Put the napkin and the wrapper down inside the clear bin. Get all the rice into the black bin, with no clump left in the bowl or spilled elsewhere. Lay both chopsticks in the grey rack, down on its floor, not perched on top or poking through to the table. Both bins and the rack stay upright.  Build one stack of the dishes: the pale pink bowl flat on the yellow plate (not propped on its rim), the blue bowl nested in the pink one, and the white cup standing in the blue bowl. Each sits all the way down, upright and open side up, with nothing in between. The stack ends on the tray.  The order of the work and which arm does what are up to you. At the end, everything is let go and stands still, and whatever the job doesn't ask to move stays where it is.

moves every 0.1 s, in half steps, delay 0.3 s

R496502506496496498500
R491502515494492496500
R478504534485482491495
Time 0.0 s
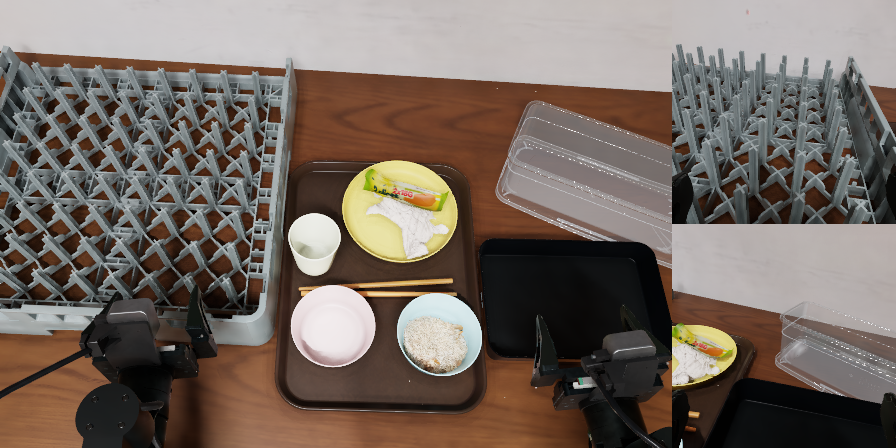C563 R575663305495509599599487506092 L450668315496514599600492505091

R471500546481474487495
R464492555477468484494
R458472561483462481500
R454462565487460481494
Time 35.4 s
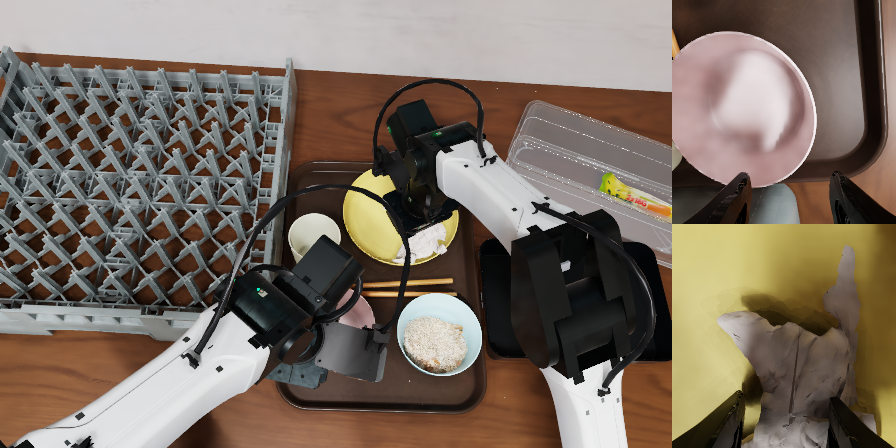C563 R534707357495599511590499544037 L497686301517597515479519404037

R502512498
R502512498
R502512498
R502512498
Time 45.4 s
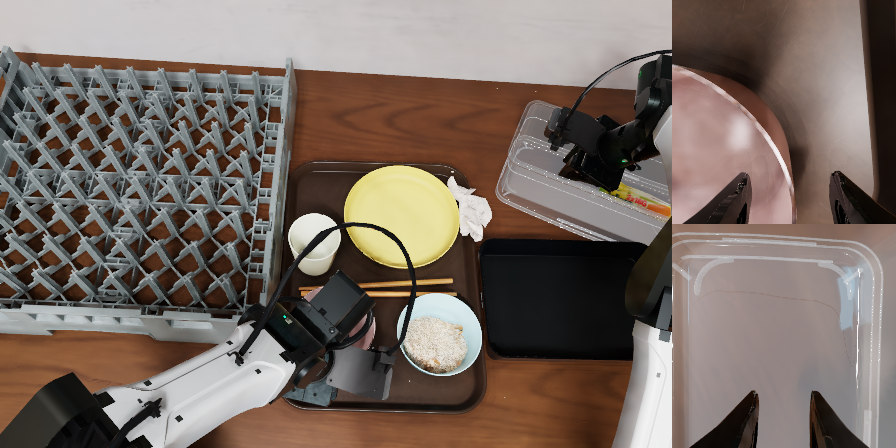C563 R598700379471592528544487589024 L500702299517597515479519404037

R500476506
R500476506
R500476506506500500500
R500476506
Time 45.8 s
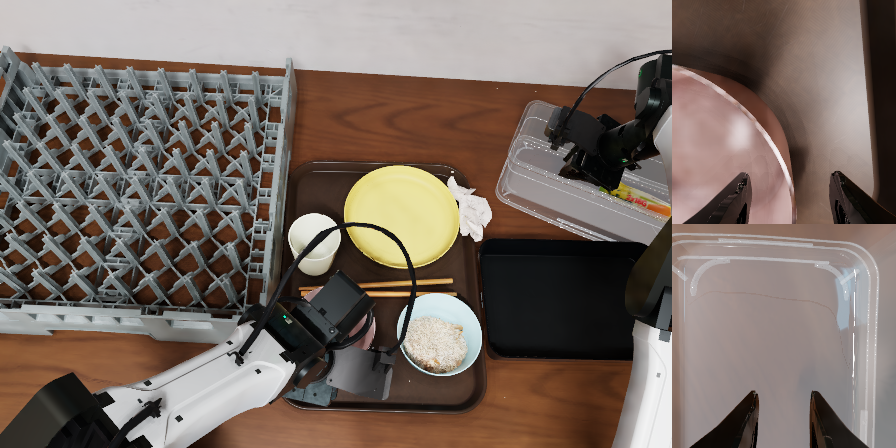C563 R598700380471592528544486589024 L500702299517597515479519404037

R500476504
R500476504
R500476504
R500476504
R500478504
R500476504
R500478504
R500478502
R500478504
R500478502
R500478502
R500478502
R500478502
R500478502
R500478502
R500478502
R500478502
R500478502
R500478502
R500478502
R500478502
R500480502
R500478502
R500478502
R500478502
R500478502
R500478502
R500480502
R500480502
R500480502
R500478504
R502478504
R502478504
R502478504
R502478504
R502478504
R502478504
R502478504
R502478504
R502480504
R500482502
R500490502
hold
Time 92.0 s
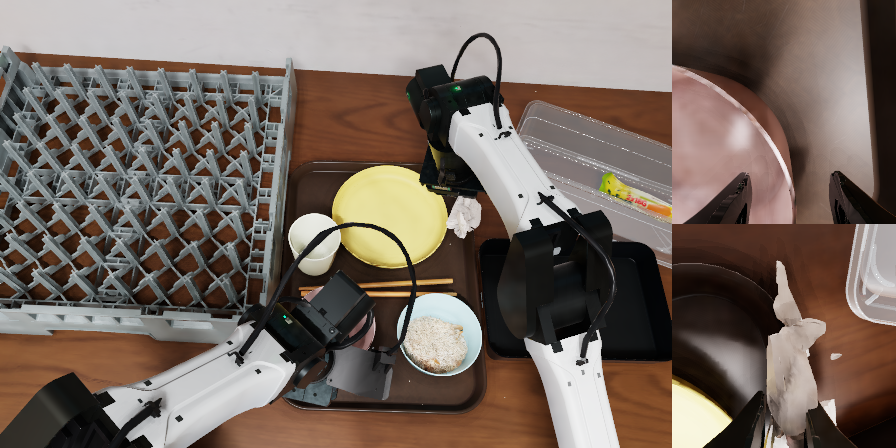C563 R555700367531595508591473468018 L500702299517597515479519404037

R499482508506502500500
R498482506506500500500
R498482506
R500482504
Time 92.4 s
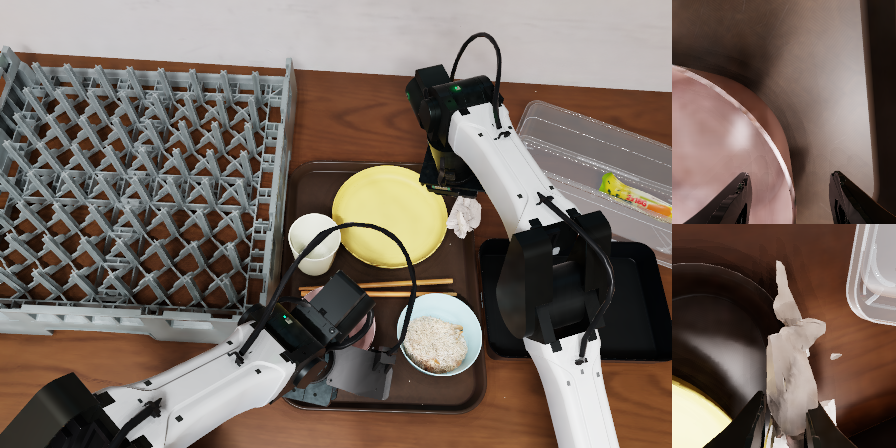C563 R555700367531595508591473468018 L500702299517597515479519404037

R500482504
R500482504
R500482504
R500482504
R500482504
R500482504
R500482504
R500482504
R500484504
R500484504
R500484504
R500484504
R500484504
R500484504
R500466504506496504500
R500450504509492507500
R498408504515482517500
R498364504522474527500
R498332504526468532500
R504324504526464534500
R516356503522458529500
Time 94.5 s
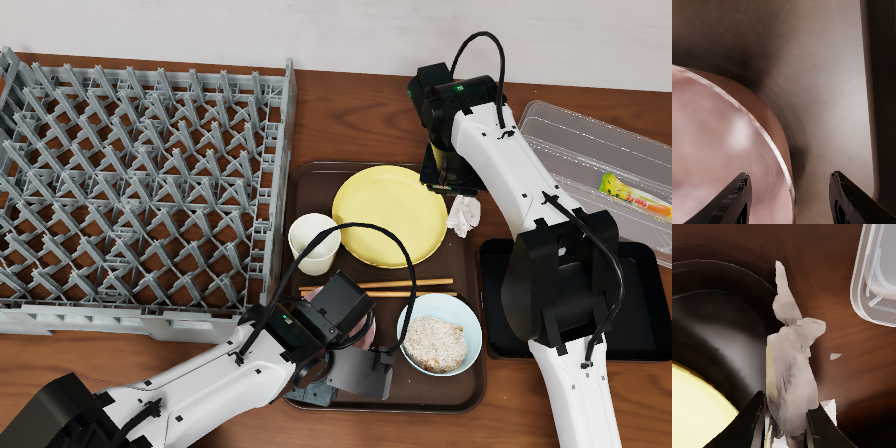C563 R554696367527596512593477473018 L500702299517597515479519404037

R522390502518450523500
R532422506515444513500
R540438505514442505500
R546452505516440499500
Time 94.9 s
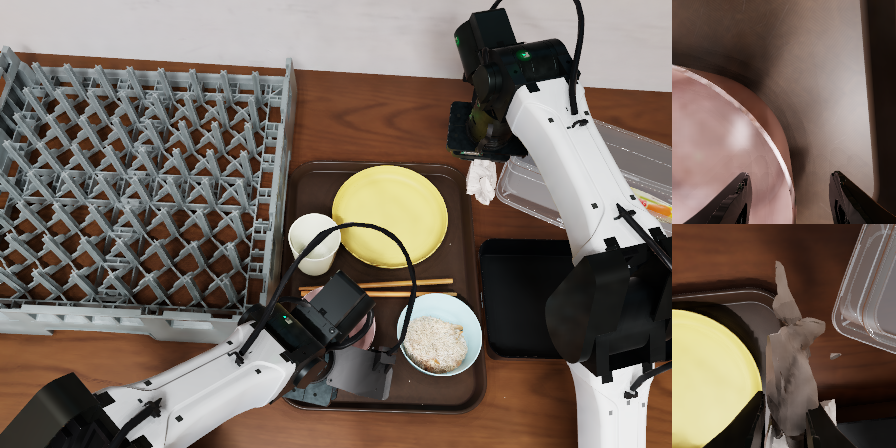C563 R555671369509596528599495487018 L500702299517597515479519404037

R550460505516440495500
R554468504515438491500
R557474506517438487500
R556476504517438485500
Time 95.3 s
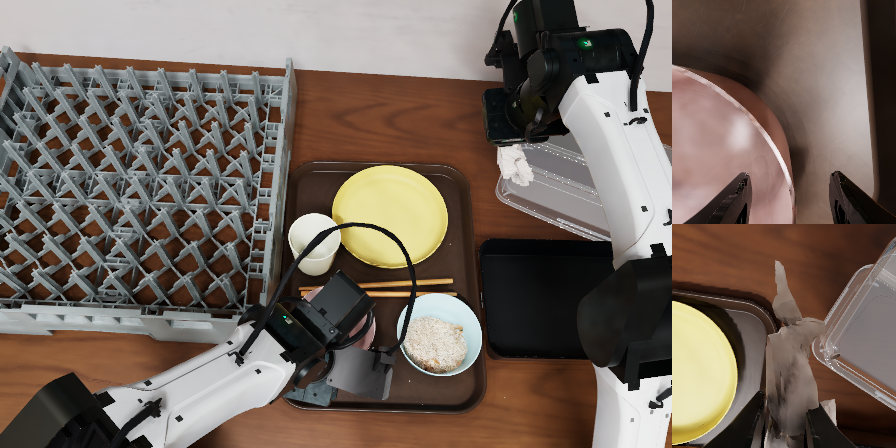C563 R562665372499594535600498508018 L500702299517597515479519404037

R556476502517440485500
R556474504517440485500
R557474506519440485500
R557474508519438485500
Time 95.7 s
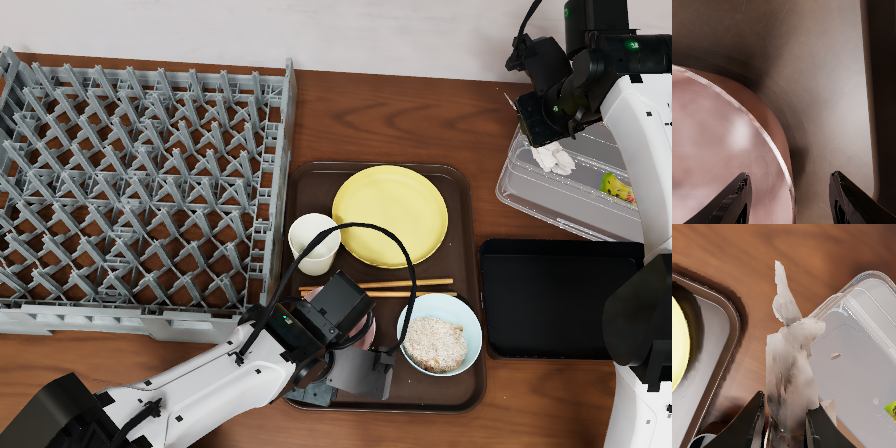C563 R573665375494592539592489538018 L500702299517597515479519404037

R557478508519438485500
R555486512519438487500
R555492518519438487500
R554518522515440489500
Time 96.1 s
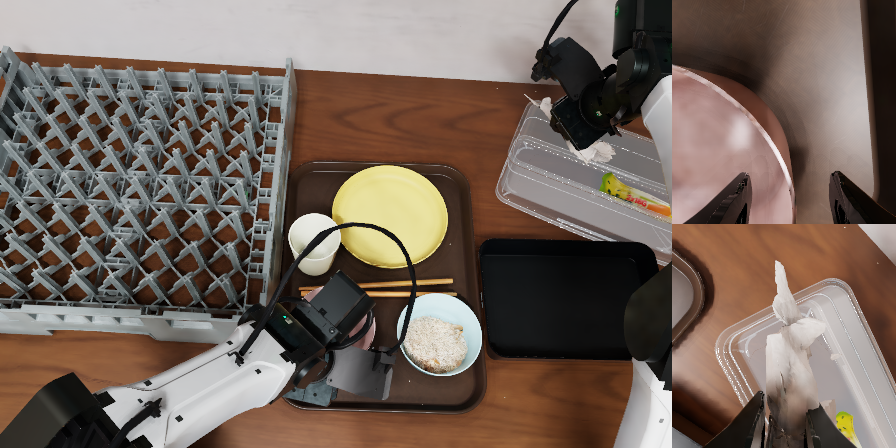C563 R584664376491590543578479560018 L500702299517597515479519404037

R552550521507440491500
R533578514498452498500
R517586513494464504500
R503554508496478506500
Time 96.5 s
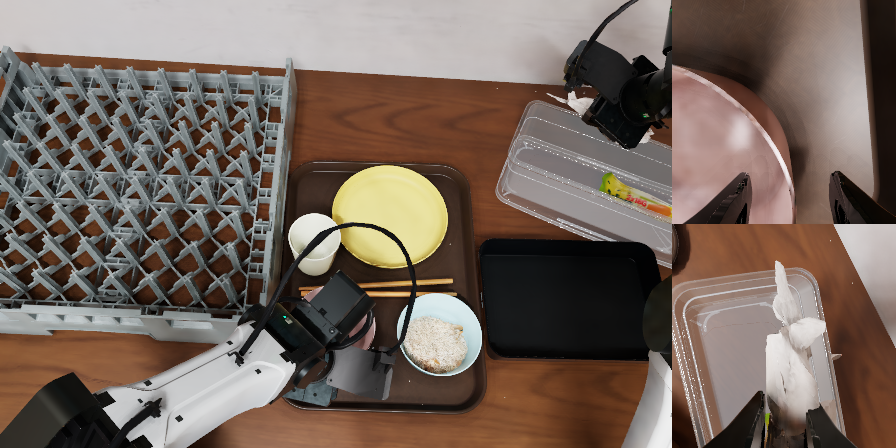C563 R595664378486587547557469576018 L500702299517597515479519404037

R497548508497486510500
R496544506497492510500
R496542506495496510500
R496548506493496511500
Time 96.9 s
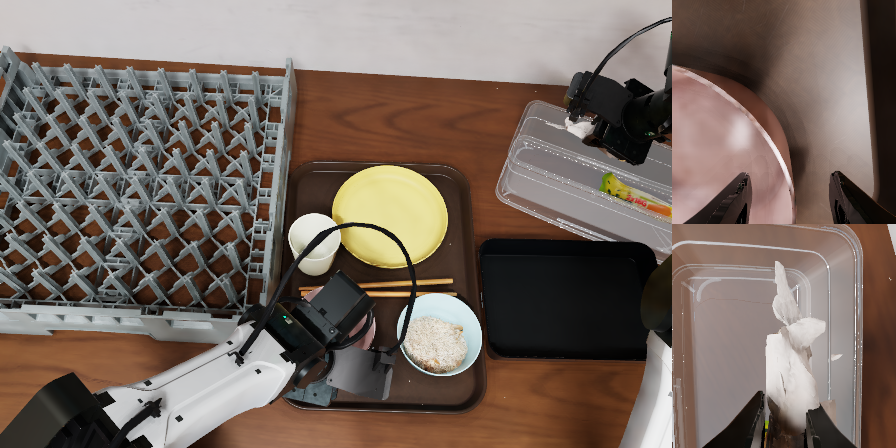C563 R599678379479590539545473585018 L500702299517597515479519404037

R498546506495498510500
R498540504495498510500
R498532504497498510500
R500530506497498510500
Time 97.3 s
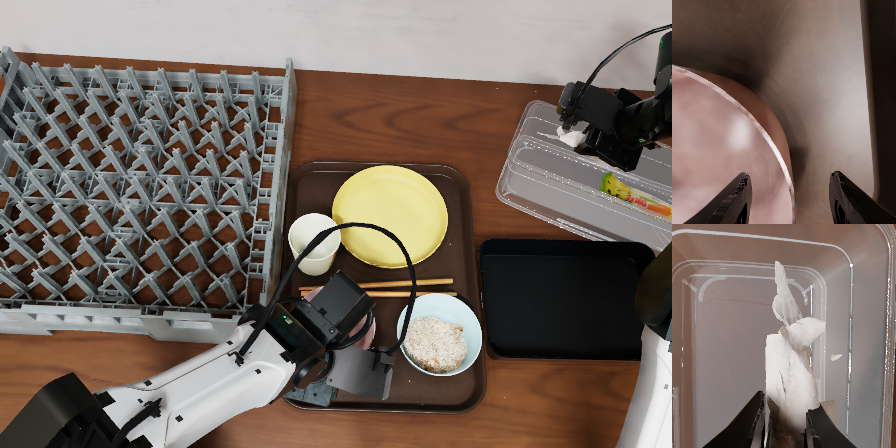C563 R598685380477591535543477587018 L500702299517597515479519404037

R500520504499498510500
R500516504499500510500
R500516502499500508500
R502520502499500508500
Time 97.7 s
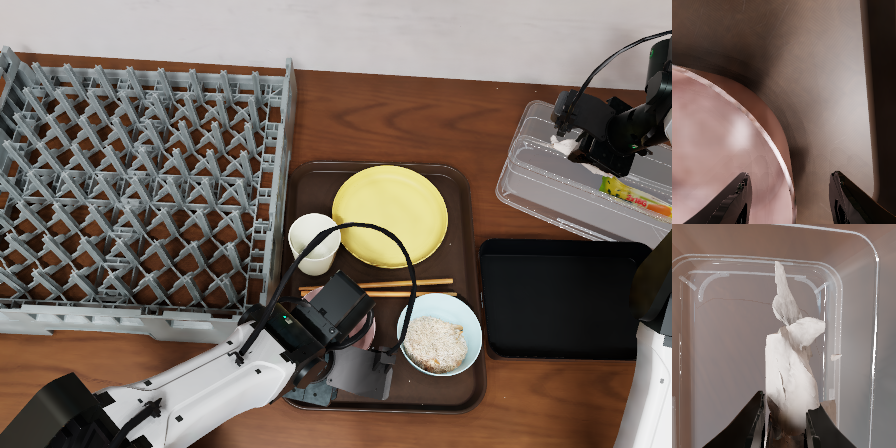C563 R598690380475591532543481588017 L500702299517597515479519404037

R502524502497500508500
R502520502499500508500
R502514502499500508500
R502508502501500508500
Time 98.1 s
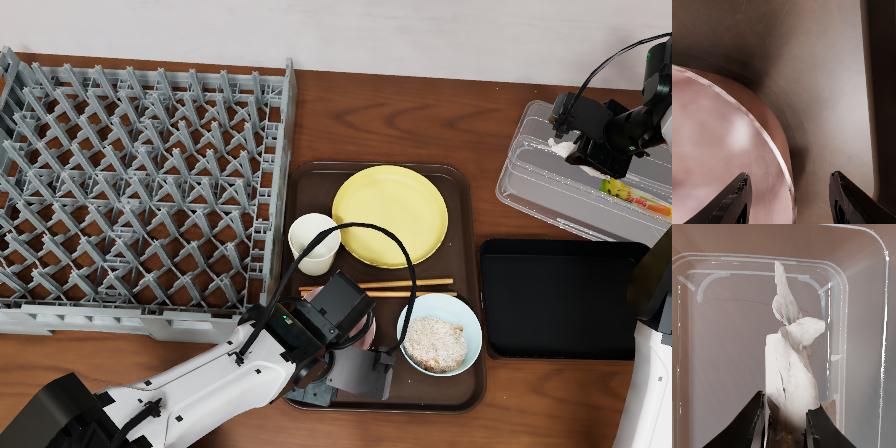C563 R598692380474592531543482588017 L500702299517597515479519404037

R502506502501500508500
R502506502501500508500
R502506502501500508500
R502506502501500508500
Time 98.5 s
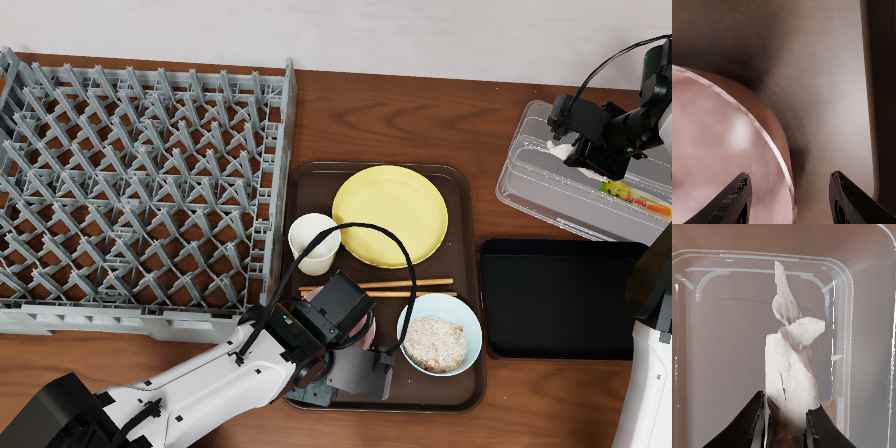C563 R598693380474592530543483588017 L500702299517597515479519404037

R502506502501500508500
R502506502501500508500
R502506500500500506500
hold
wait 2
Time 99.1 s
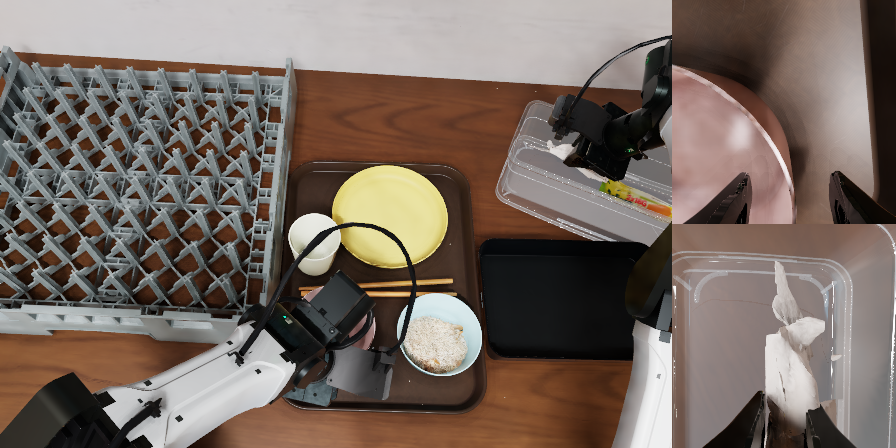C563 R598694380472591530544484588017 L500702299517597515479519404037

hold
hold
hold
R500508500500500500490 L500500500500502500473
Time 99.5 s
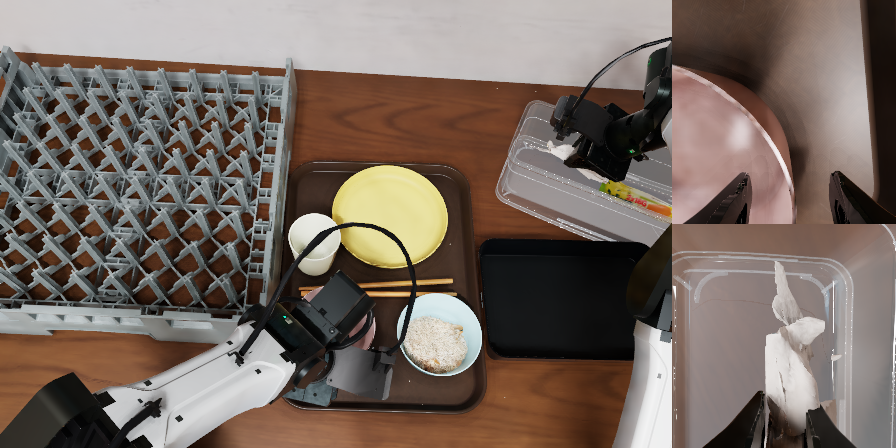C563 R598694380471591531544484588017 L500702299517597515479519404037

R500514498 L500500500500502500473
R500516496498500500494 L500500500500500500488
R497520490 L500500500500500500491
R498518494 L500500500500500500491
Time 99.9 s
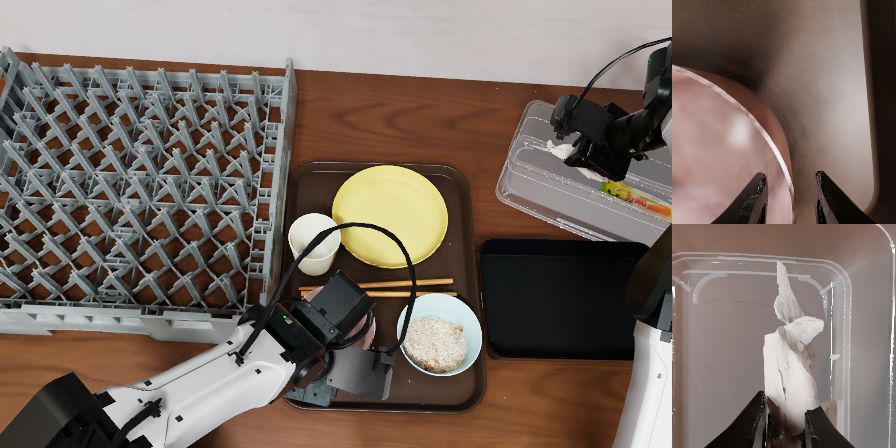C563 R598694381471590532544483588016 L500702299517597515479519404016

R498518494498500500535
R497512492498500500535
R497508492496500500518
R500500494
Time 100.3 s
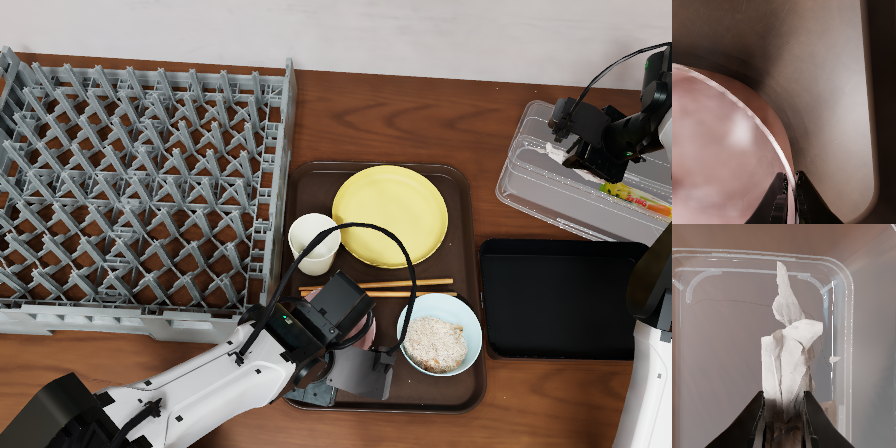C563 R598696381471590532544483588024 L500702299517597515479519404003

R500498496
R500496496
R500496498
R500496498
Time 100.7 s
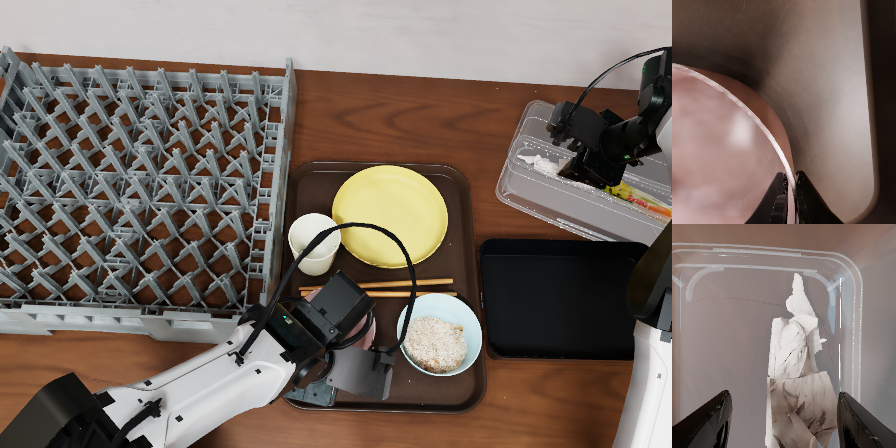C563 R598698381471591531544484588050 L500702299517597515479519404003

R500496498
R500496498
R500496498
R500496498
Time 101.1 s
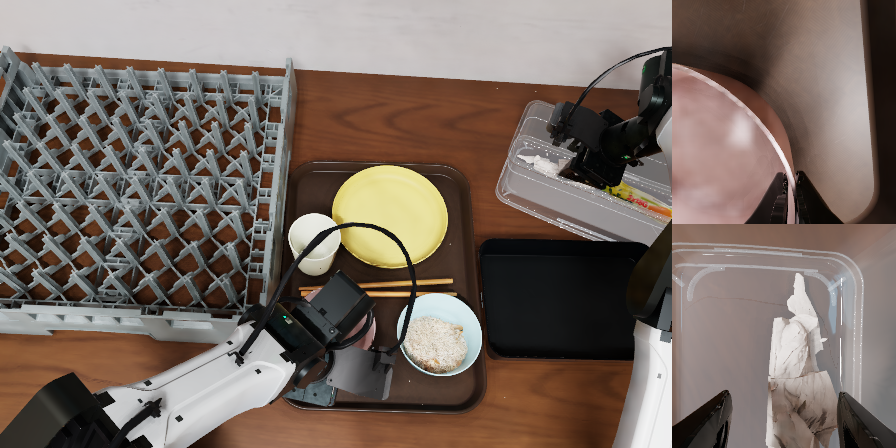C563 R598698381471591531544484588050 L500702299517597515479519404003

hold
R500496498
R500496498
R500496498
R500496498
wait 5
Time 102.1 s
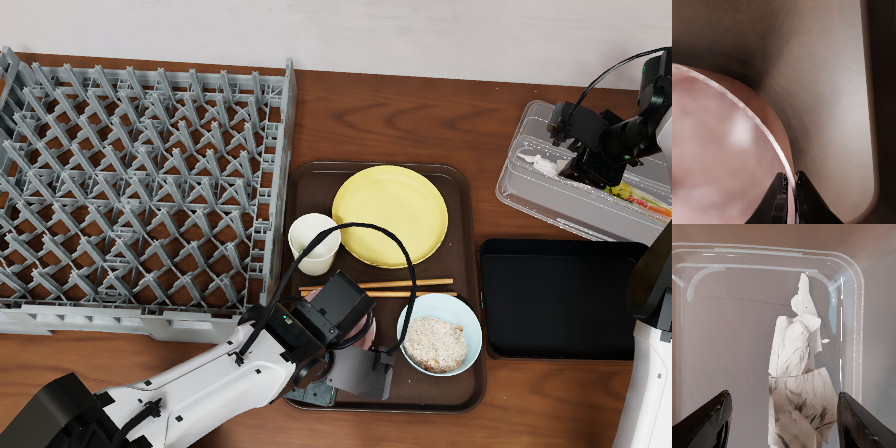C563 R598698381471591530544484588050 L500702299517597515479519404003

hold
hold
hold
hold
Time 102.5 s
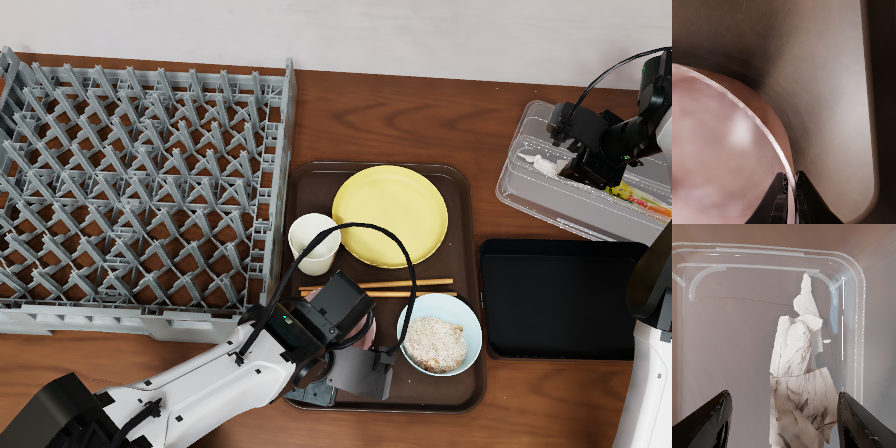C563 R598698380471591530544485589050 L500702299517597515479519404003

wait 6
R500480502506500500500 L502482500
R502464502510500499500 L504466498
R500422504520500497500 L512424499
R503376508532500496500 L522384502504502496498
R496344500540504495500 L546362527511502489498
R489336489542508495500 L559362544511500489498
R475388460526518502500 L558410560509500491498
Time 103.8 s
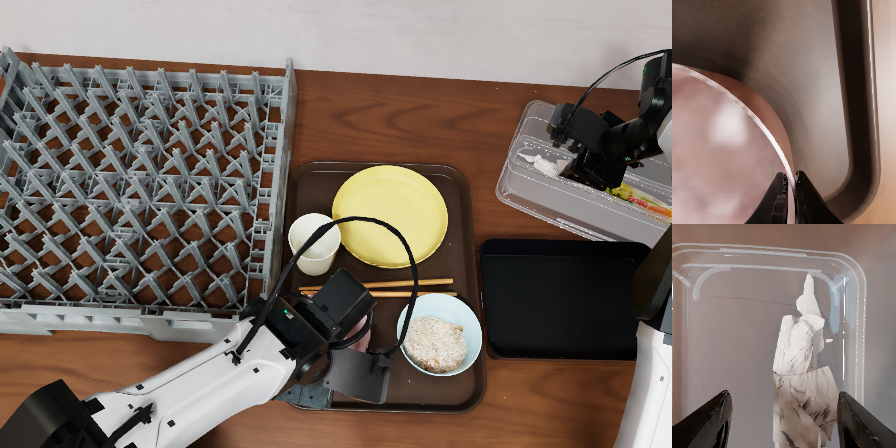C563 R598695380472590533544482588050 L498697296512599510478513403003

R464446436513526507500 L557456570506500496498
R459492423499532512500 L549492571
R464508442495526510500 L532498552
R464504446497526508500 L528494558
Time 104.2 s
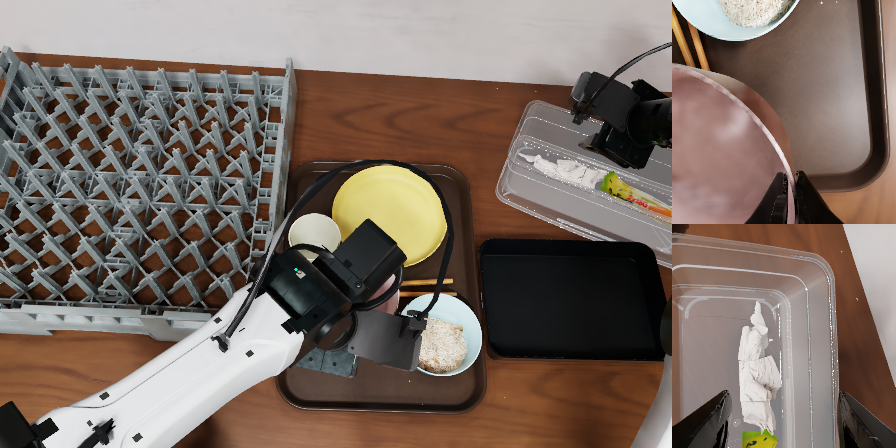C563 R598673379477582552545461581050 L506678302518597515478519404003

R466498440501530508500 L529494570
R459496427499534508500 L536498584
R468490448501528508500 L524500560
R471492450501530508500 L518502561
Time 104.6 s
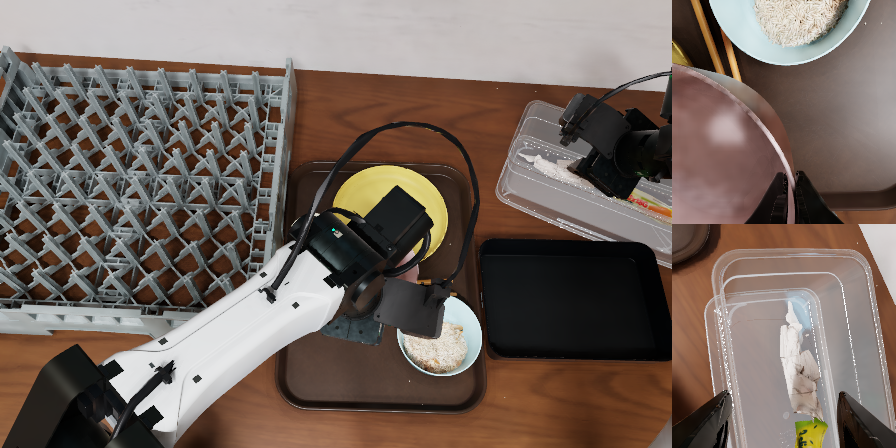C563 R591673367481581555557464574050 L514678312517598514479518404003

R470500442501532508500 L519502571
R461506426499536508500 L520506589
R472498448500528506500 L512506563
R473498450502532506500 L510512561
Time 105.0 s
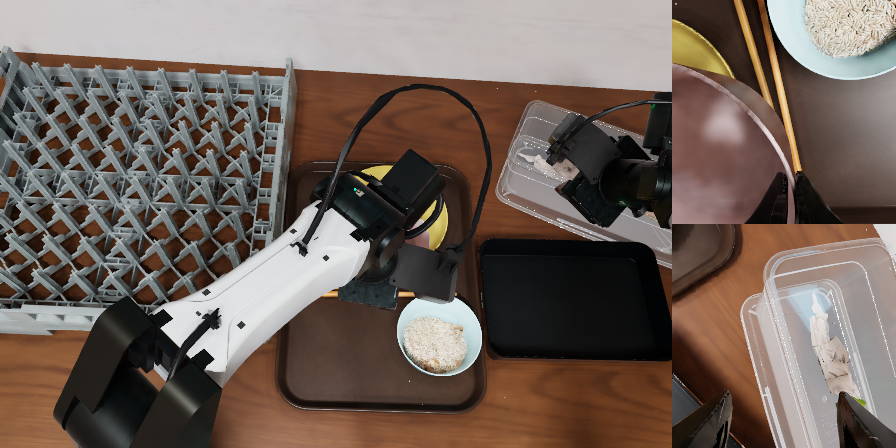C563 R586673357486581557568466565050 L518679323516598515479518404003

R470506446502534506500 L511514567
R459510431499538508500 L512520585
R475504452501530508500 L504518562
R475504456503534508500 L503536540
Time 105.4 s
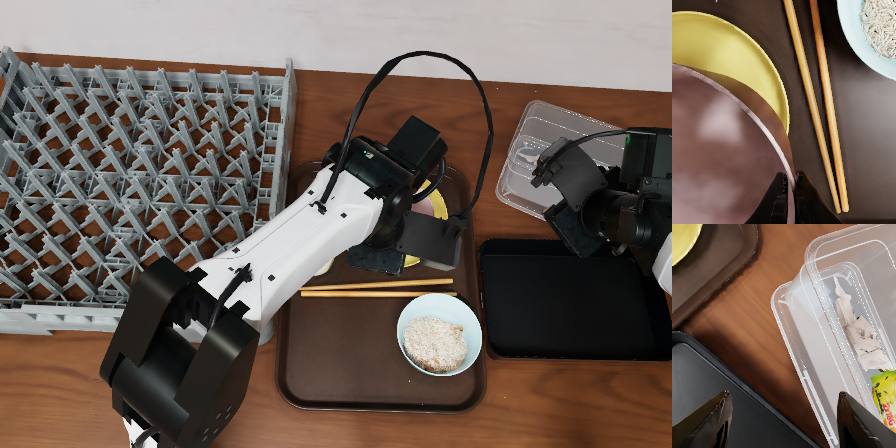C563 R580673346491581558576468556050 L521681335517597515479518404003

R467510450502536506500 L504550528
R452514437501538508500 L506566530
R471506458502532506500 L497560516
R475510462502536506495 L488560503494502502498
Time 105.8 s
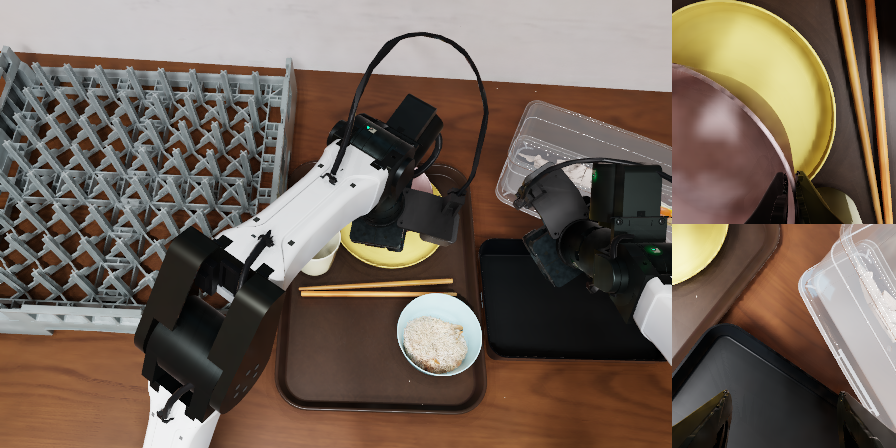C563 R573674337496581558584471546050 L522686344517597515479518404003

R465518456500536506495 L490554499
R448524445500538506500 L492556499
R471514462502534504500 L490548497494502502498
R472514470502536504494 L490542497494502502498
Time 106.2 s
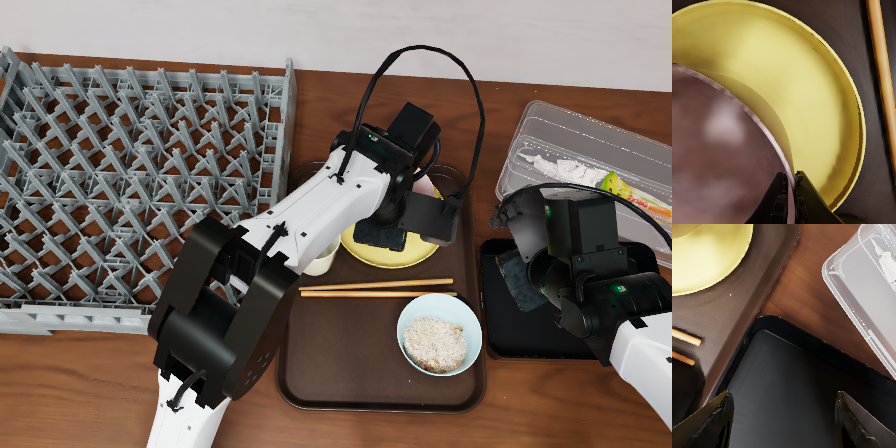C563 R564675329501581559589473536047 L524693347518597516479520404003

R462518473504536504494 L490536499
R442524466502536506500 L490534499
R466524476500532504500 L490532497
R467526480502534502495 L490526499
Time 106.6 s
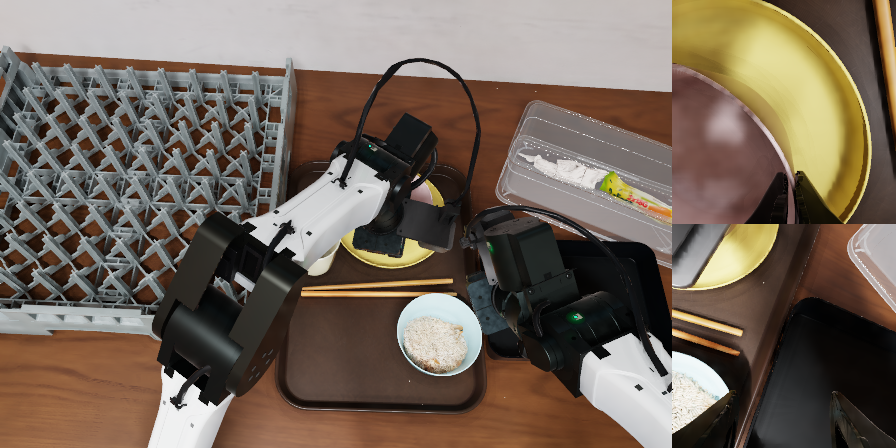C563 R555677322505581558593475526042 L524698347518597516479520404003

R455518483506532502495 L490522499
R440518480506530504500 L492520499
R454504495508528505500 L492520499
R458494503513524507500 L490520499
